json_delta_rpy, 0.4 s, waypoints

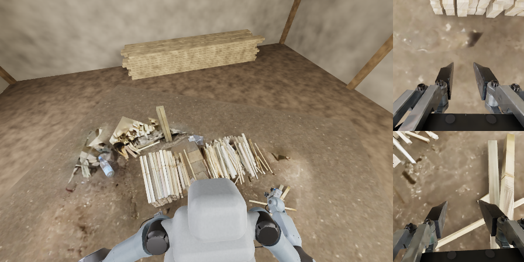R 258 -551 146, 42 -31 -85, -60 -80 -1, 48. L 158 332 111, 39 11 -92, 29 -96 1, 28. Camera -67 44 1472, 63 -2 -78, -7 -100 -3

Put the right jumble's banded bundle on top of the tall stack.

{"right": {"position": {"x": -27.5, "y": -56.8, "z": -18.0}, "rotation": {"roll": 2.1, "pitch": 3.4, "yaw": -7.2}, "grip": 0.47}, "left": {"position": {"x": -13.1, "y": 37.0, "z": -0.3}, "rotation": {"roll": 0.9, "pitch": -1.1, "yaw": 0.0}, "grip": 0.30}}
